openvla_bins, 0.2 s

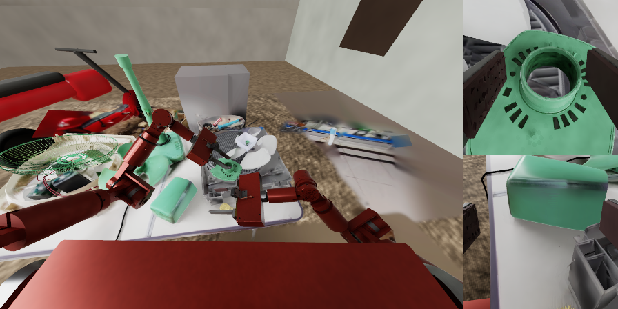R -59 167 472, -92 19 34, 11 -72 69, 76. L -25 35 599, 74 55 39, -15 70 -70, 52. Base. Head 0 46. Camera 609, 0 -69 -72

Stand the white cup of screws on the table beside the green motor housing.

128 128 128 128 128 128 206 122 103 121 124 113 105 100 128 128 128 128 128
